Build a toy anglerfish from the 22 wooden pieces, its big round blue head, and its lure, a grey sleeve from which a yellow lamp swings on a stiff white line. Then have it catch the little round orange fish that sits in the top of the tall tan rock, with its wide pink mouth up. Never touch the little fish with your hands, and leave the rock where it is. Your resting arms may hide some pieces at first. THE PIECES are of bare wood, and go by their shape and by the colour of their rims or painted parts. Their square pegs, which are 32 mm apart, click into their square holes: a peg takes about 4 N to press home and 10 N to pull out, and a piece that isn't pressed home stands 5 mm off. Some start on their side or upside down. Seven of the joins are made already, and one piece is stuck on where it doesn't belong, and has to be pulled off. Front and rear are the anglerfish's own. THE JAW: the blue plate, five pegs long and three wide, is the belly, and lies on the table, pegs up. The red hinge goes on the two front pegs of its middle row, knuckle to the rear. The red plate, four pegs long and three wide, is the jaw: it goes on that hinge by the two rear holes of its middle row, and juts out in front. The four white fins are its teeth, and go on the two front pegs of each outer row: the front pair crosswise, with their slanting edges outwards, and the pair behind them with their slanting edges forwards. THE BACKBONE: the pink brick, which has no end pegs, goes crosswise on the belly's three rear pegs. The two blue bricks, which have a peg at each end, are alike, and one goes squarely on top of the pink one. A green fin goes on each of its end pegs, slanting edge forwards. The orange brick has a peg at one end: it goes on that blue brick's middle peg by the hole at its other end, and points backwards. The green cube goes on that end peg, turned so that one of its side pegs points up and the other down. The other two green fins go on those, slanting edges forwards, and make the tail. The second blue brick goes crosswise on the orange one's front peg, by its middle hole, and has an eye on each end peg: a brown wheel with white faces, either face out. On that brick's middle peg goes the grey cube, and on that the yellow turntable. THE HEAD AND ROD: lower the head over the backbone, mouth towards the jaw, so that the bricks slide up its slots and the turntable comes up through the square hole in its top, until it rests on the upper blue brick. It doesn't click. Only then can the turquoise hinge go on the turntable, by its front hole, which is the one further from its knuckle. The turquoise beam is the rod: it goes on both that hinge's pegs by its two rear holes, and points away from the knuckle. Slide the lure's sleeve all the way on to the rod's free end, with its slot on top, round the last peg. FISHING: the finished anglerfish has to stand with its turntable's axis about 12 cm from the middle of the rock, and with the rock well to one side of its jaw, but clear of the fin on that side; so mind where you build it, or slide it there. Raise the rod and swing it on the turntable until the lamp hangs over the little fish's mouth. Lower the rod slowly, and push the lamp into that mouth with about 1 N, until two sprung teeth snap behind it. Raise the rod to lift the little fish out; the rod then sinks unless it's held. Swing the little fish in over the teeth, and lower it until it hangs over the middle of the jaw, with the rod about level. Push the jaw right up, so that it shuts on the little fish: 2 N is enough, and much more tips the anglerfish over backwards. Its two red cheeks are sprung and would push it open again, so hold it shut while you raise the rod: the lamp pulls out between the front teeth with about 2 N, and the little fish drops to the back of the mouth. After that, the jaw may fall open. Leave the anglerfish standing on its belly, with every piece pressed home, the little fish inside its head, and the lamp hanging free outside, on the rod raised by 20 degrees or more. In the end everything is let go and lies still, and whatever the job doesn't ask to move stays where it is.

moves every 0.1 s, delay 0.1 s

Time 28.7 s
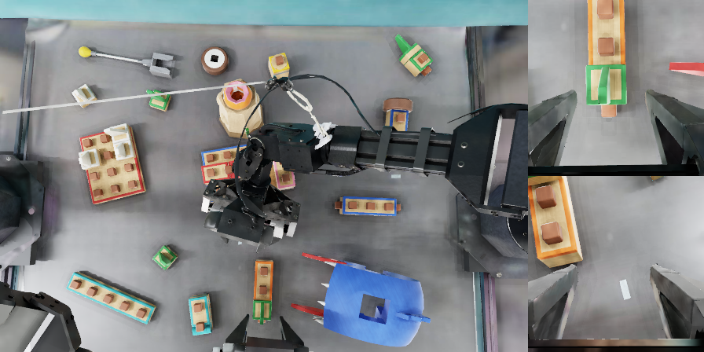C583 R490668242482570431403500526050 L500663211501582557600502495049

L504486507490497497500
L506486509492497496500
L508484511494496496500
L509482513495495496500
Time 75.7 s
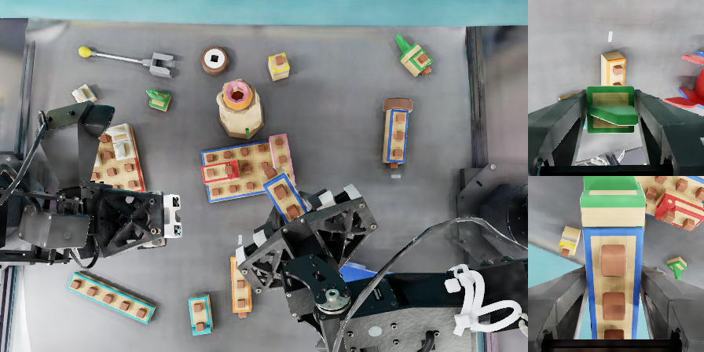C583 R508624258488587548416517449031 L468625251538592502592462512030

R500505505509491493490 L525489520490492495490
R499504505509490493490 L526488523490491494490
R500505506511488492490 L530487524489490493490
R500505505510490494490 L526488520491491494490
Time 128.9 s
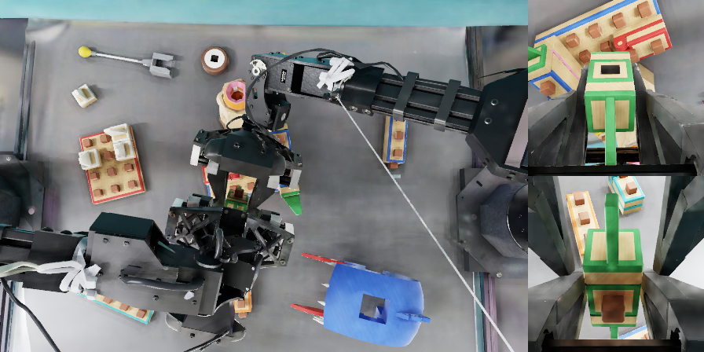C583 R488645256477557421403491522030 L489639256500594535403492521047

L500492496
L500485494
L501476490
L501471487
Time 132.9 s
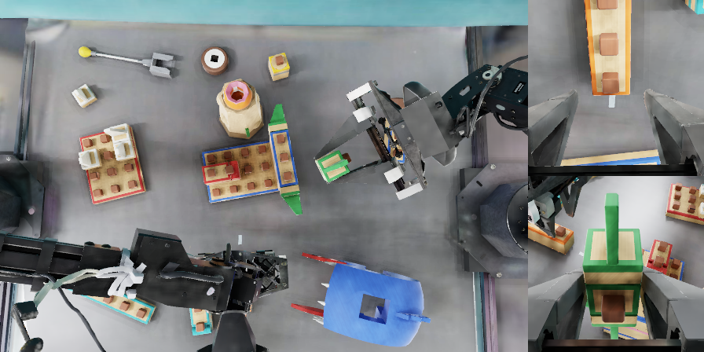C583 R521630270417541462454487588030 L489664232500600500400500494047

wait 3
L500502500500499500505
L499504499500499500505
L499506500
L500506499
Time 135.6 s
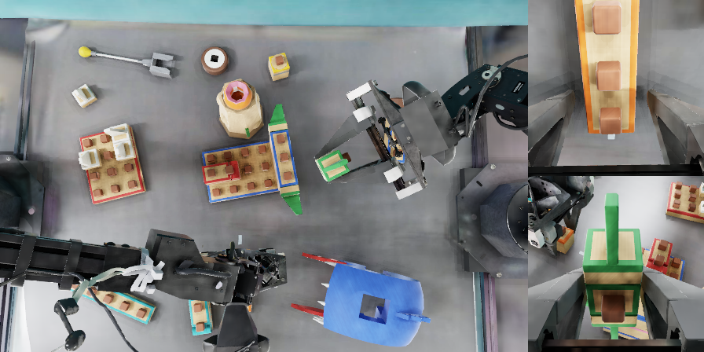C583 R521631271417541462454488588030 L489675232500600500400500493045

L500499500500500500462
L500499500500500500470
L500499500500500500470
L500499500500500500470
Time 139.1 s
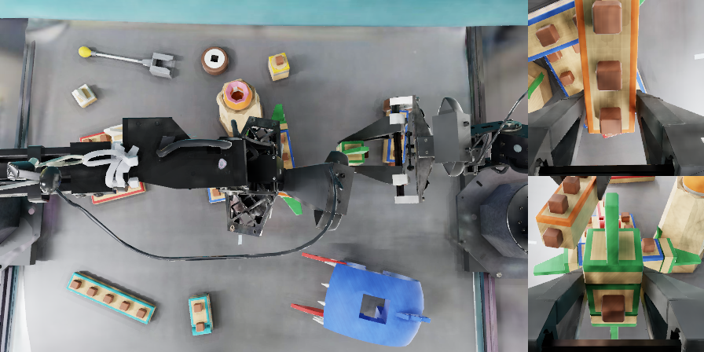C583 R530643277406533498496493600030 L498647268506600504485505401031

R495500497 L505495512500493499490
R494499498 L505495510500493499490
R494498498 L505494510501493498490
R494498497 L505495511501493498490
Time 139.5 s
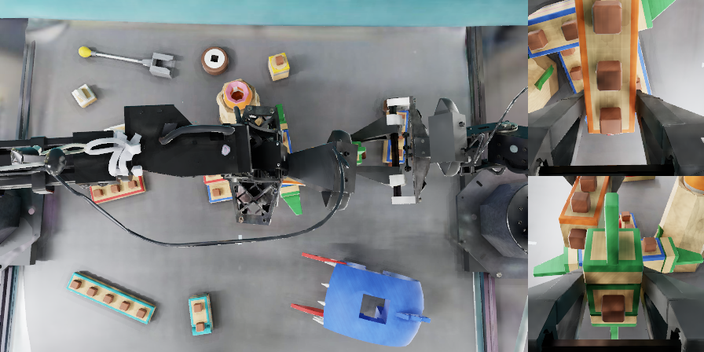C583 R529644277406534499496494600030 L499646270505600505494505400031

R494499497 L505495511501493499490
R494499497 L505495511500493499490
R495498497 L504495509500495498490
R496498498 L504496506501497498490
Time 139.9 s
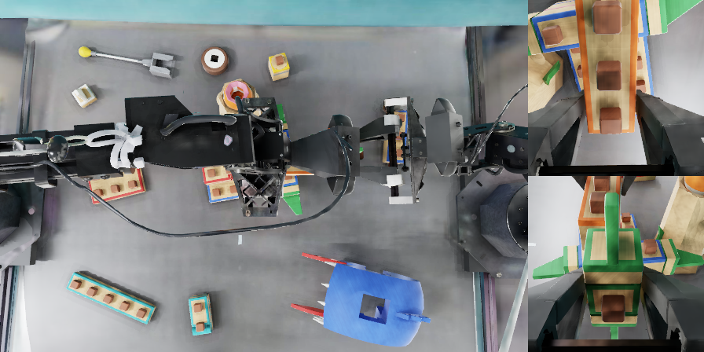C583 R528644277406534499496494600030 L499645273505600505503505400031

R496498498 L503497504
R496498497 L504497502
R497499498 L503497502
R499500498 L503497502
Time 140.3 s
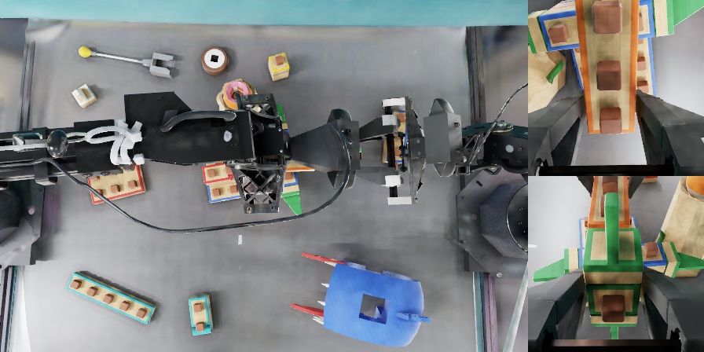C583 R527644277406533498495493600030 L499645274506600506505505400031

L503497502
L502498501
hold
hold
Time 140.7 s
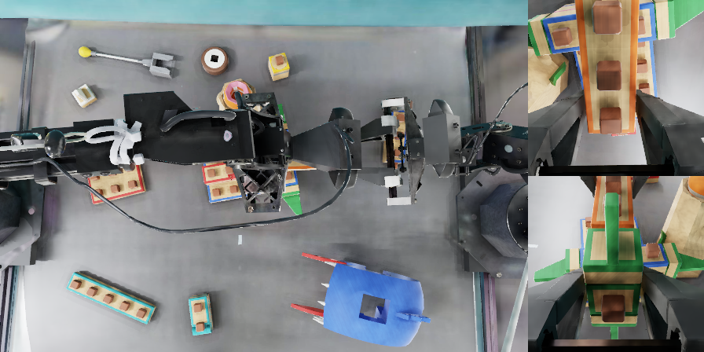C583 R527644277406533497495493600030 L500644275507600506505506400031

hold
R498500500
R497500499
R497500499
R497500500
R497501501
R496500501
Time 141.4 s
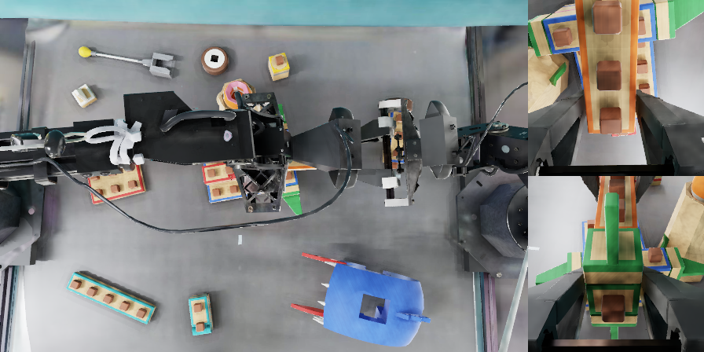C583 R526643276406533497494493600030 L500644275507600506505506400031

R497501501
hold
hold
hold
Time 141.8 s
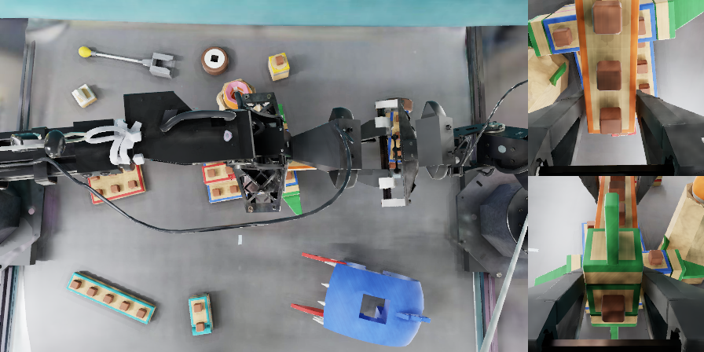C583 R525644276406533497494493600030 L500644275507600506505506400031

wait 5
R499500501
hold
R498500500
hold
R498500499
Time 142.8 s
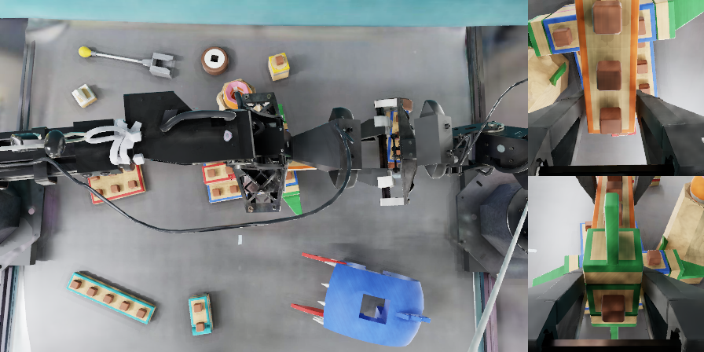C583 R525644276406533497495493600030 L500644275507600506505506400031

R498500500
R497501500
R497501500
R498500500
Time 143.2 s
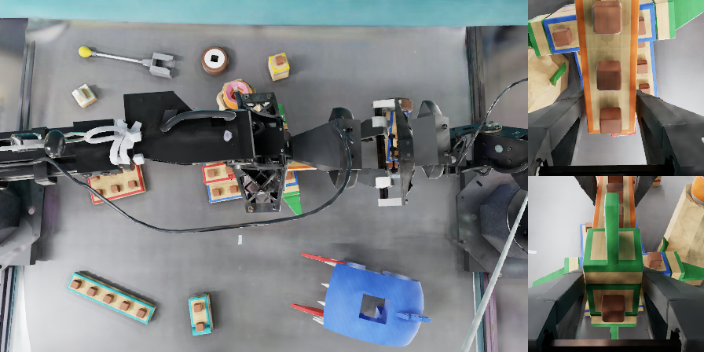C583 R524644276406533497495493600030 L500644275507600506505506400031

hold
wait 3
R497499498 L504498499500500498490
R494498496500499501490 L508497497500501496490
R490496493500498502490 L514494495500502493490
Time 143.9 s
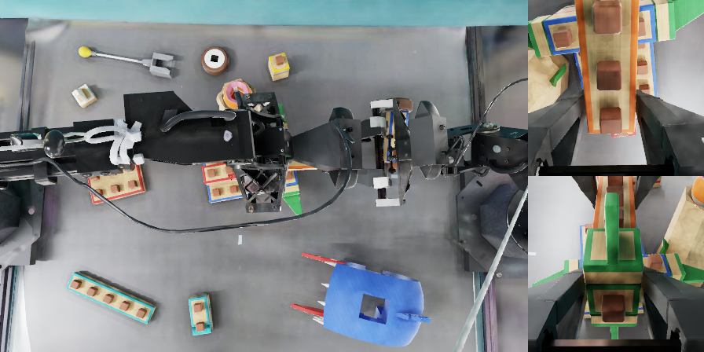C583 R523644276406533497495493600030 L500644275507600506505506400031

R488494490500496503490 L520491493500502491490
R487493489500496503490 L521490493501502490490
R485491488500495503490 L523488492501503489490
R485490488501495504490 L523487493501502489490
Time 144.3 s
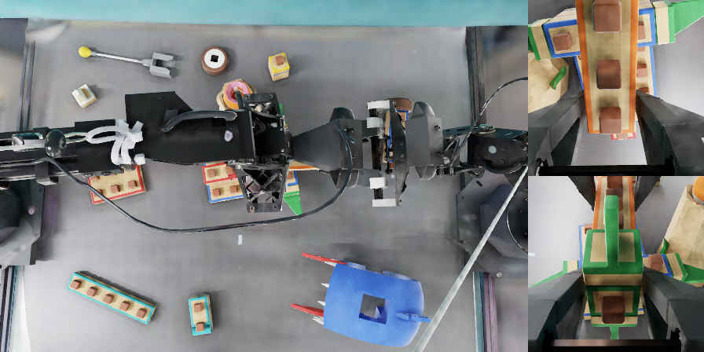C583 R522645276406534498496494600031 L501644275508599506505506400031

R486489488501495504490 L522488492501502489490
R487487488501495504490 L522488492501502489490
R487487487501495504490 L522487492501502489490
R490488490501496504490 L516490494500502493490
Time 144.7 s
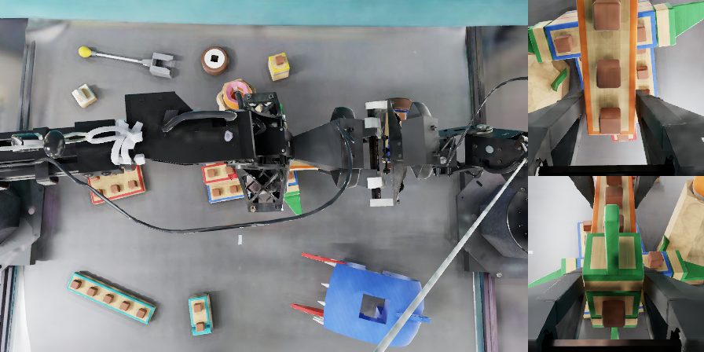C583 R522646276406535498496494600031 L501644275509599507505506400031

R491489492501496504490 L511492495500502495490
R493490494501497503490 L507494497500501497490
R494491495501497503490 L505495498500501498490
R495492496501498503490 L503496499500500499490
R497493497 L501497500500500500490
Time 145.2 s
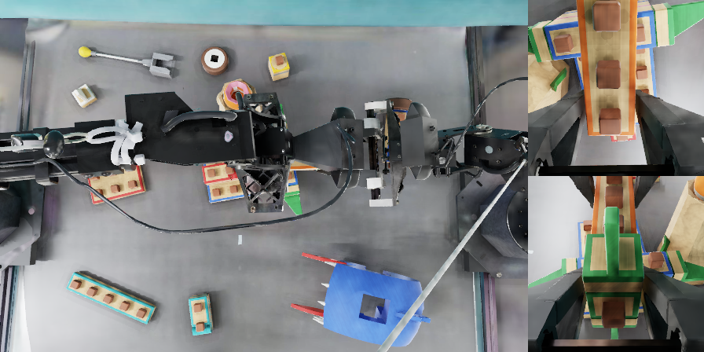C583 R522645276406535498496493600031 L501644275509599507505506400031

R498494499500499502490 L498499501500500501490
R499495500 L496501501500500502490
R499495500501500501490 L497501500
R500496501 L497501501
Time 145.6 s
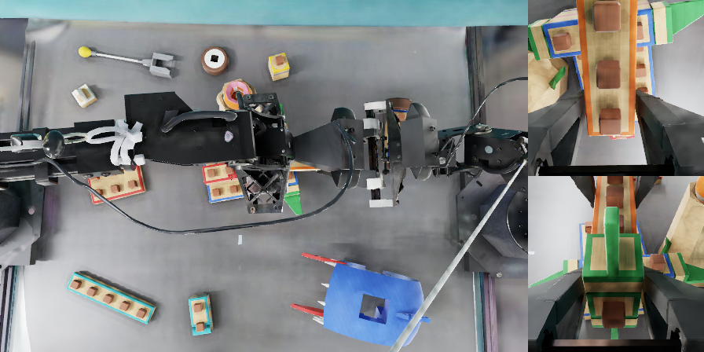C583 R521645276406535498495493600031 L501644274508599506505506400031

R500496501 L498501501
R500496501 L498501501
R500496501 L498501501
R500496501 L498501501
R500496501 L498501501
R500496501 L498501501
R500496501 L498502501
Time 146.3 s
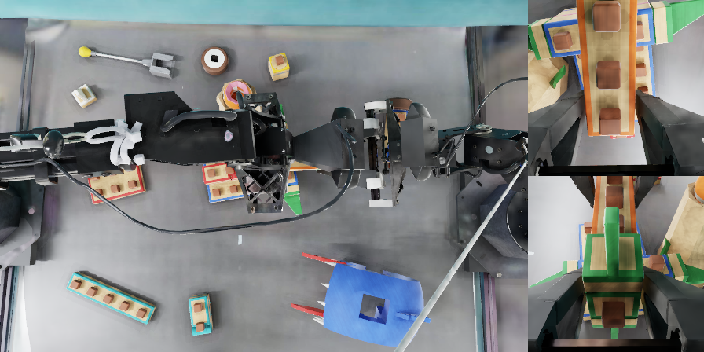C583 R521645276406535498495493600031 L501643274508599506505506400031

R500497500 L498502501
R500498500 L498502501
L498502501
L498502501
R499499500499500501517 L498502501
R500499500500500500517 L498502501
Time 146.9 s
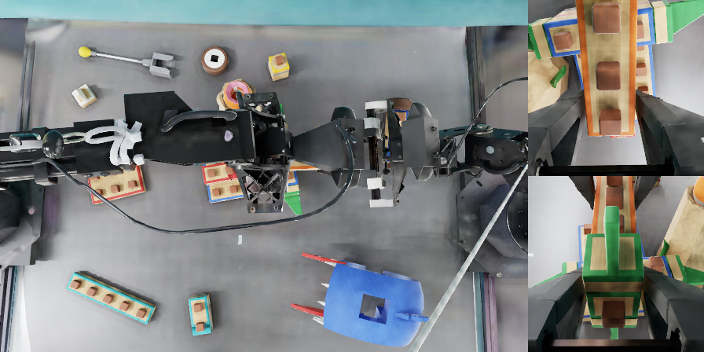C583 R521644276406534498495493600031 L501643274508599506505506400031

R500499500500500500515 L498502501
R501505501
R500506501
R500506501
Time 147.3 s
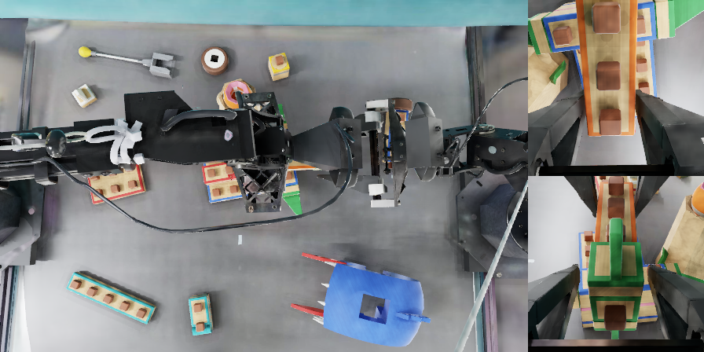C583 R521643276405532498495492600047 L500644275506600506505506400031

R500504501
R512499500
R523494500
R534490501502502499500
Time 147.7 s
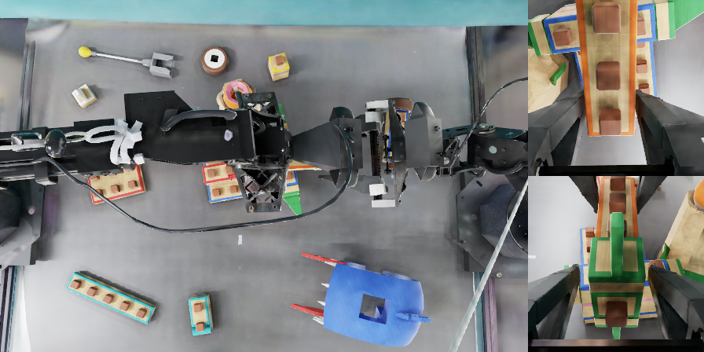C583 R523643276406533497495493600047 L500644275507600506505506400031

R539490500504504499500
R534492500508508497500
R528494502512513496500
R525493503512516494500 L502499501499499500490
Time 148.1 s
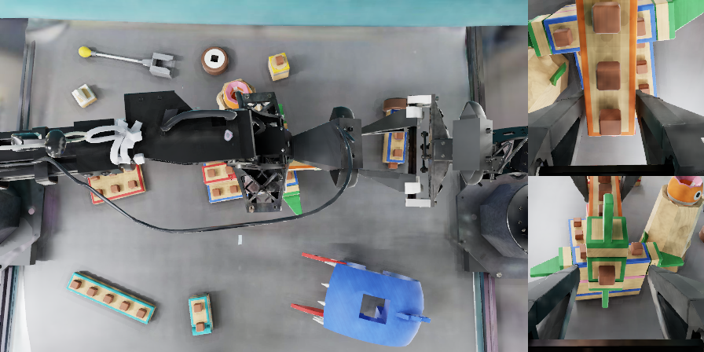C583 R534637278406534508503485599047 L500644275507600506505506400031

R524491503509517493500 L505498502
R527493507504518491500 L508495503499497500490
R528495509499518489500 L510493504499497499490
R528497510495517487500 L512492505499496498490
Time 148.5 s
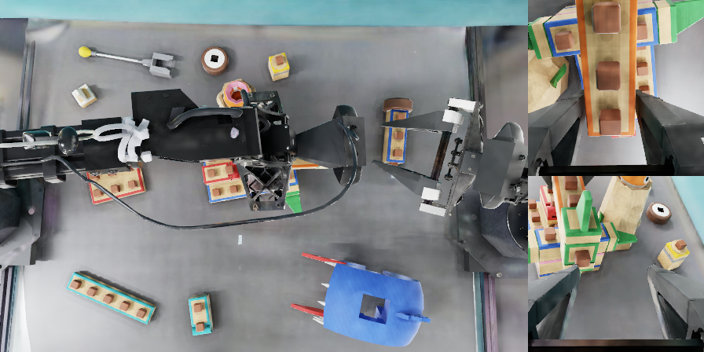C583 R543633281413539531522473594047 L501644275505600506506506400031

R525495509492516486500 L514493506499496498490
R522496507487514486500 L515495506498495498490
R519497506486513487500 L515497506498495498490
R517497506485512487500 L513500505498495498490
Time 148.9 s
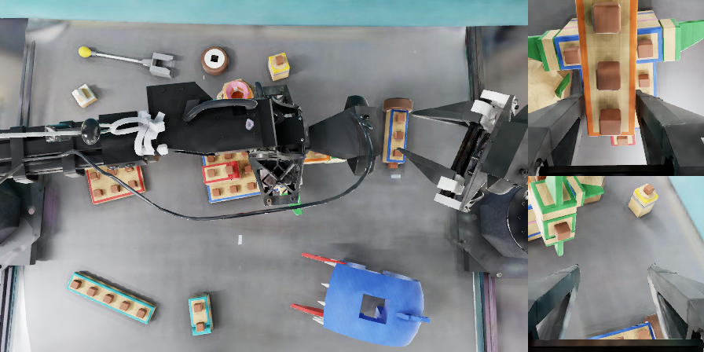C583 R551632284427553542534475591047 L505644277506600505510505401031

R516496507486512487500 L512502505498495499490
R515497507485512486500 L509504503498495499490
R513497506485511487500 L506505502499496498490
R508498504490507491500 L504502501499497498490
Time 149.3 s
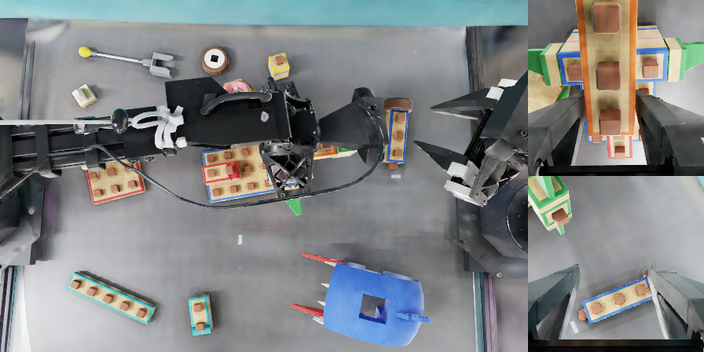C583 R557631285442571541544485588047 L508646278505600503515503401031

R507498504491506492500 L502502500
R507498503491505492500 L501504500
R508498504490506492500 L501505501
R505499504493504495500 L500503501
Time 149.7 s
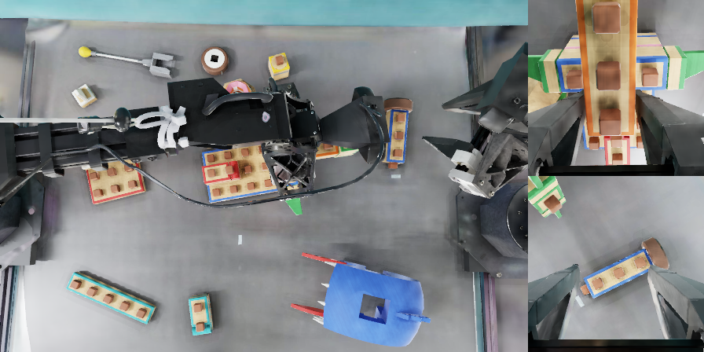C583 R561629286455582535551492585047 L509648278507600503517502401031

R504498503493503495500 L500502501
R505498503492504494500 L500503500
R506498504490505493500 L500504500
R504499503492504495500 L500502500
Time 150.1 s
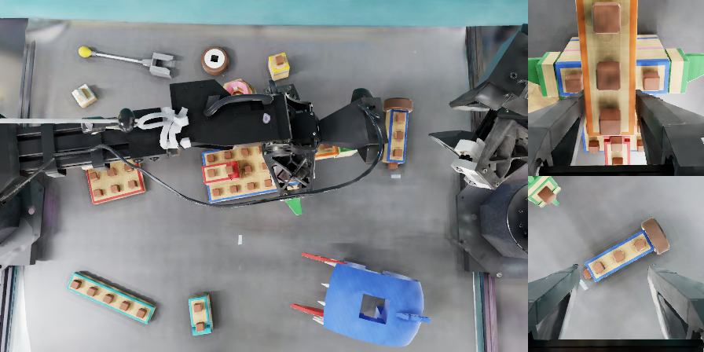C583 R563629287462588529556497583047 L509650278507600503517502401031

R502499502496502497500
hold
hold
hold
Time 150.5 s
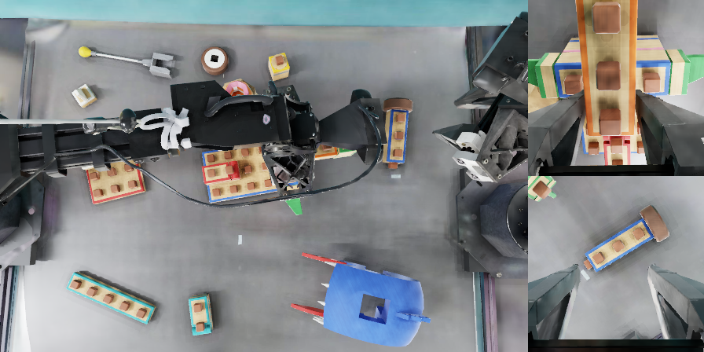C583 R564628287465590525558500581047 L509650278507600503517502401031

hold
hold
hold
hold
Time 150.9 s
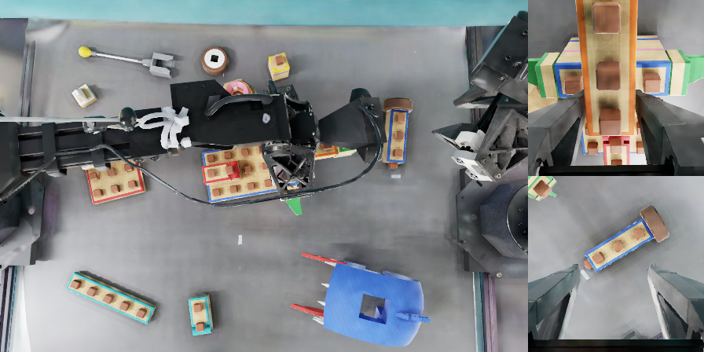C583 R564628288466591525558499581047 L509650278507600503518502402031

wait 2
L500501500
L500502500
L500504500
L499505500
L500503500
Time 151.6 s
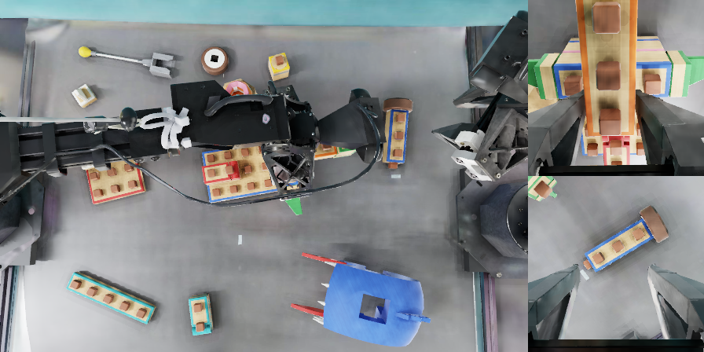C583 R564628288466591525558499582047 L509651278507600503518502402031

hold
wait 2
L500502499
L500503500
L500503500
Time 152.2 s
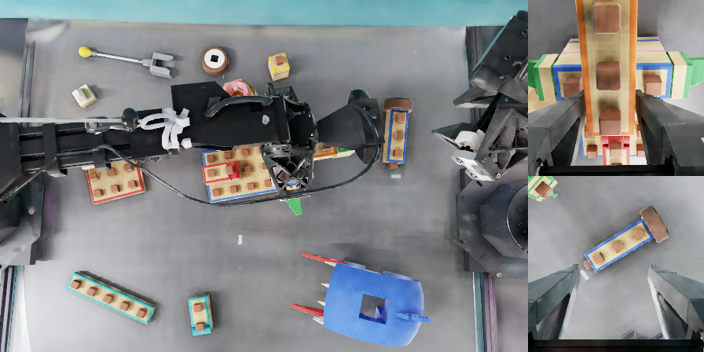C583 R564628288466591525558499582047 L509652278507600503518502402031

L500503500
L500503500
L500503500
L500504500
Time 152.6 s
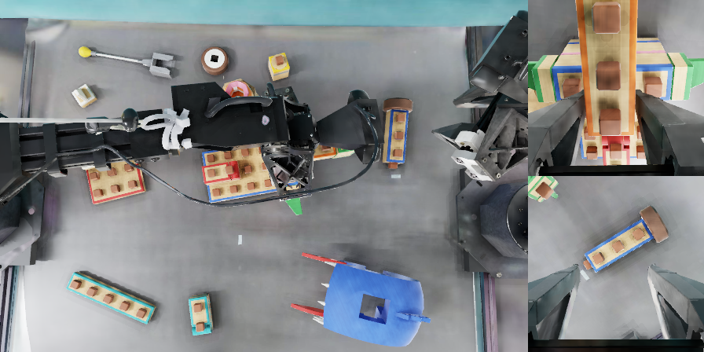C583 R564628288466591525558499582047 L509652278507600503518502402031

L500504500
L500505500
L500505500
L500504500
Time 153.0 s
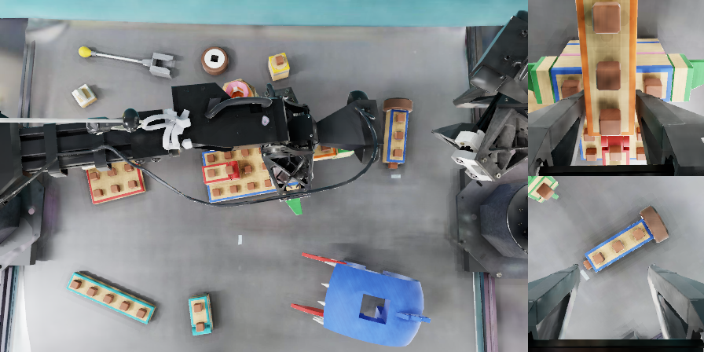C583 R564628288466591525558499582047 L509653278507600503518501402031

L500503500
hold
hold
hold
hold
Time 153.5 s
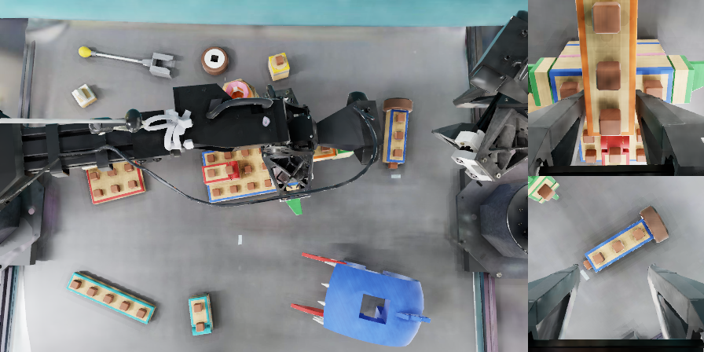C583 R564628288466591525558499582047 L509654278507600503518501402031

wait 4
L499505500500499501490
L497509499
L495515499500500503490
L493520499499500505490
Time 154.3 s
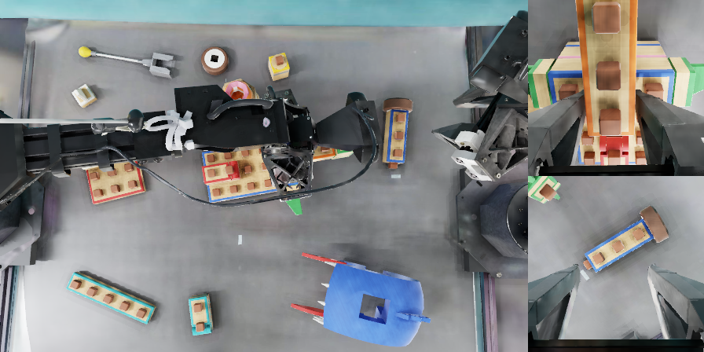C583 R564628288466591525558499582047 L509655278507600503519501402031

L494517498499500505490
L494518498499501505490
L493520498499501505490
L493520498499500505490
L493519498499500505490
L497509499500501502490
L502499499500501499490
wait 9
L500501499500500500518
L500501499500500500518
L500501499500501500515
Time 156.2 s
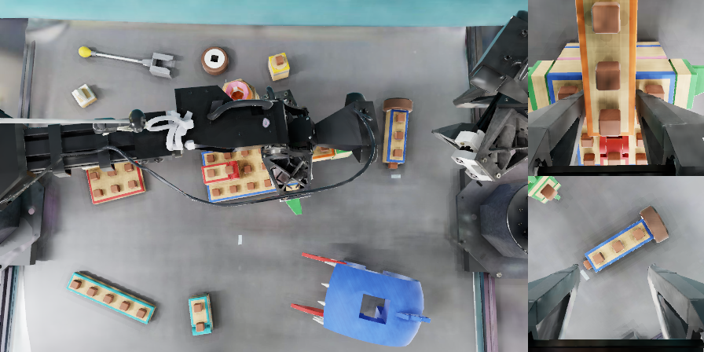C583 R564628288466591525558499582047 L509655278507600503519501402039

hold
hold
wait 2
R499506500499505500500 L499489499
R499513500499510500500 L498477498
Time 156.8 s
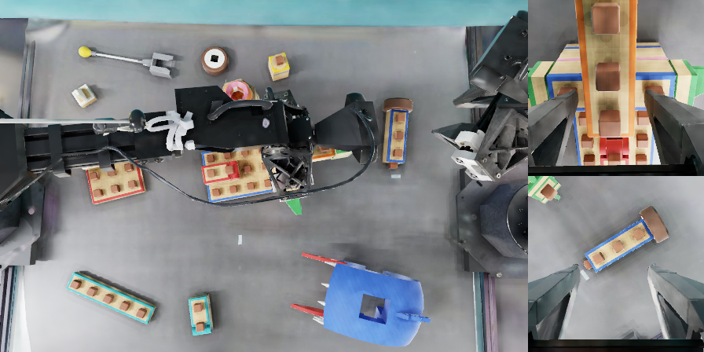C583 R564628288466590525559499581047 L508656278507600503519501402047

R498517498499513499500 L490466498
R498518497499512499500 L482459497501501497500
R499515497499508498500 L483463497501501496500
R499513498499507498500 L475476497500501496519
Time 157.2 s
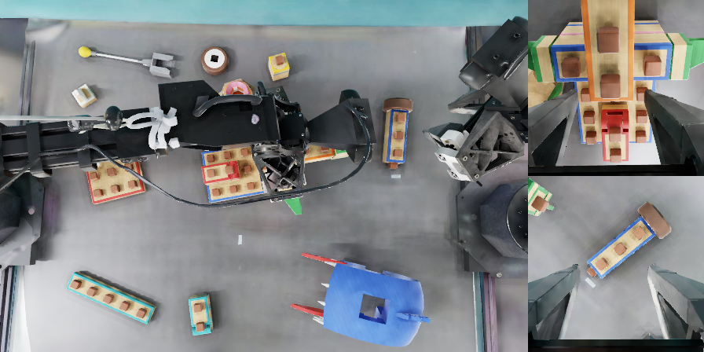C583 R563632288469591529569501572047 L505650278505600502518501402047

R499513498499508498500 L466488496500501496519
R499514497499509499500 L460491496500501496511
R500511497500506499500 L472492499501501496500
R500511497500506498500 L472495500501501497500
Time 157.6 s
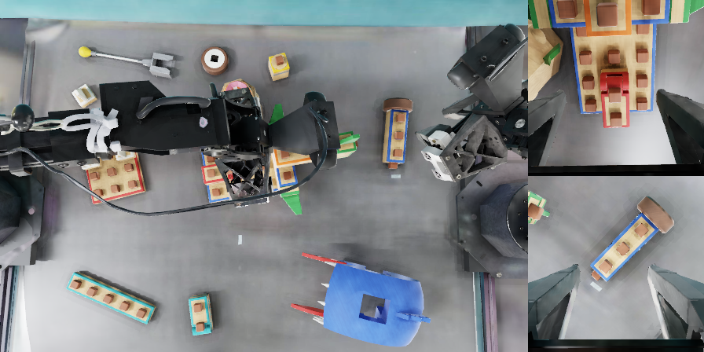C583 R562635287473591531577501564047 L494646276508600502517501401065

R500513498499507498500 L466498499500501497500
R500514498499508498500 L460498499500501496500
R501511499500505499500 L472497501500500497500
R502511499500506499500 L472499504
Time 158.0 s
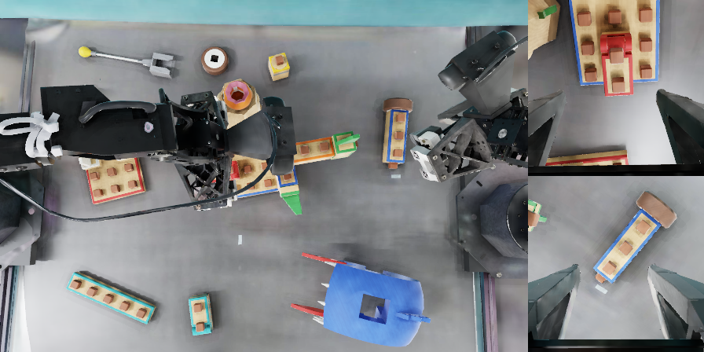C583 R560638286476592533582501557047 L481646275511599503515501401065

R502513498500507498500 L467502507500501498500
R502514498499509498500 L461503509500501497500
R502511498499505498500 L473501508
R503511499500506499500 L475504513500500498500
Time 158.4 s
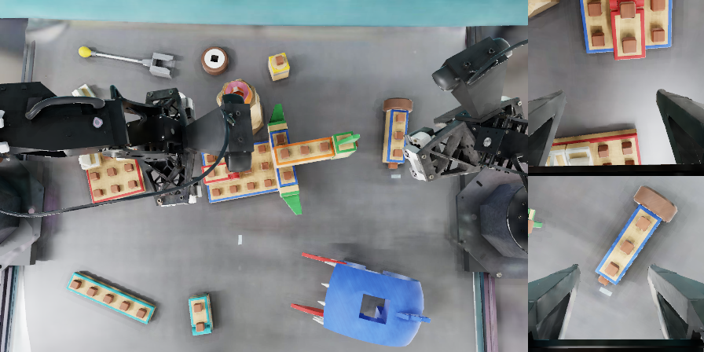C583 R560641286480592534587501549047 L470647276513599502513501401065

R503512500500508499500 L473507520
R503514499500508498500 L469507527500500498500
R503511499500505498500 L478505521
R503511499500505498500 L481506523500499498500
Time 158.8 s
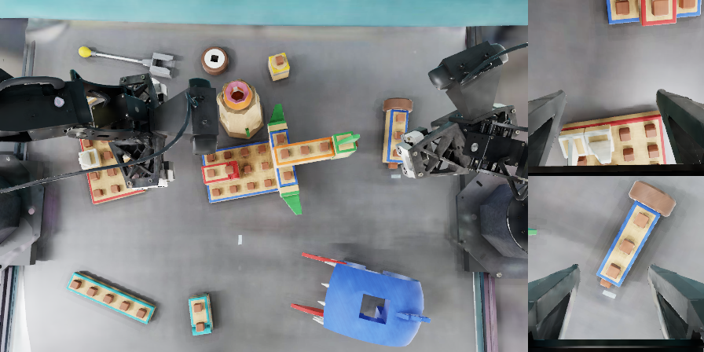C583 R560644286483592535591502541047 L462649281515599502511501401065

R503512499500507499500 L481509526500501498500
R504514499499509498500 L478510533
R504511499500506498500 L483508526
R504511499500506498500 L488508527500499499500
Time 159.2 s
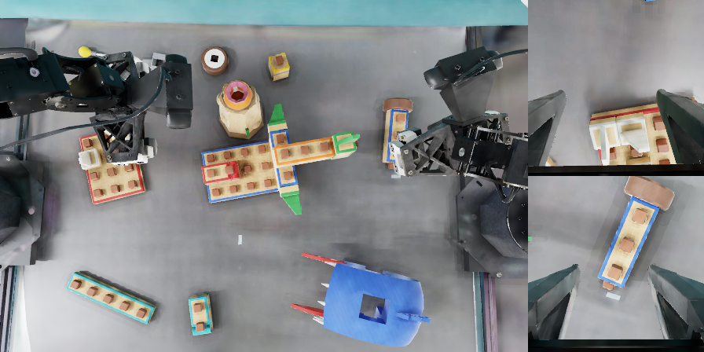C583 R560647286487593535595501532047 L454652292517598502510501401065

R504512499500507498500 L492510531500501498500
R504514499500508498500 L492513538
R505511499500506499500 L494512529
R505511499500506498500 L506510527499499499500
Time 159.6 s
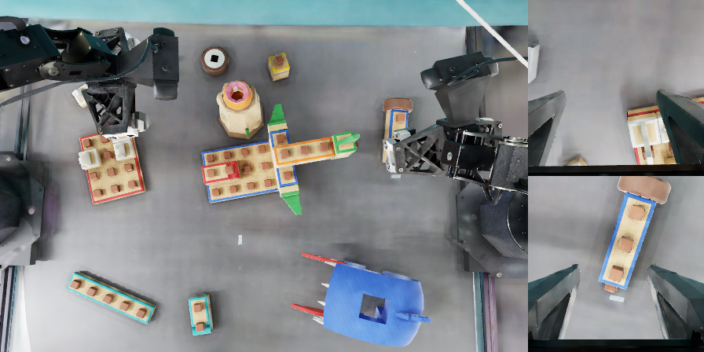C583 R559650286491593536597501523047 L450655302519598503509501400065

R505512500500507498500 L519509530
R504513500500508498500 L525510535500501497500
R504510500500506499500 L518507526
R505510500500506498500 L521506525
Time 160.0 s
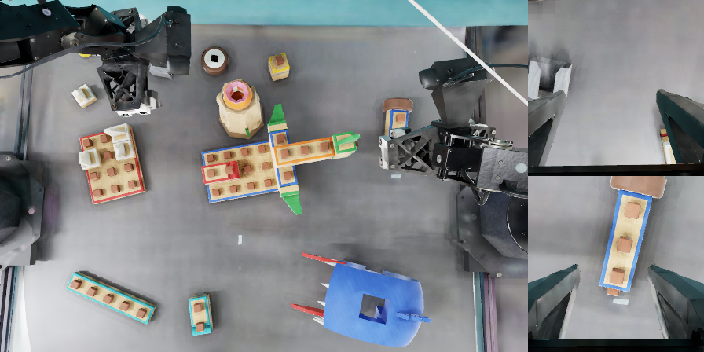C583 R559654286494593536599501514047 L455658311521598502507501400065

R505511500500507498500 L527507525500500498500
R506513500500508498500 L532508529
R505509500500506498500 L523506522500500498500
R505510501500506498500 L522507520
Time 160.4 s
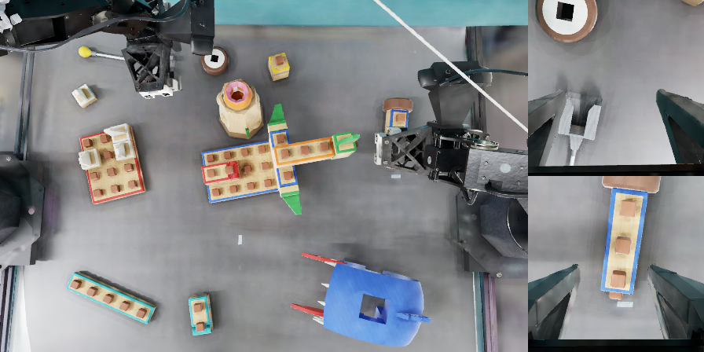C583 R559657286498593536600500505047 L463661319523597502506501400065

R505510502500506499500 L522507520500500498500
R505509502500506499500 L521508520
R506508502500506498500 L518507517500500498500
R506506502500505498500 L514504514
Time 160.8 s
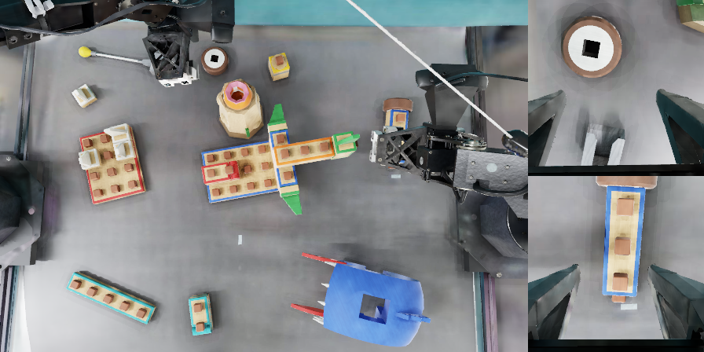C583 R559659286500594535600500499047 L469663324524597502505501400065

R506506503500504499500 L510505509
R506506504501503499500 L508506507
R505505505 L507507505500500499500
R506506504 L507506505
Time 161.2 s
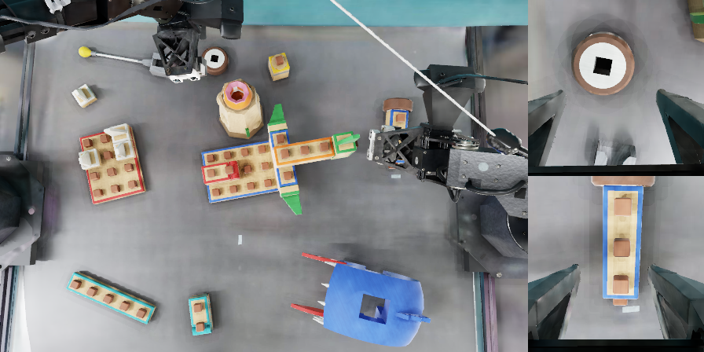C583 R559661286502594535600500495047 L472666327524597502505500400065

R507506504 L507506504
R508506504500502499500 L507506504
R508506503 L507505504
R509504502 L506502503
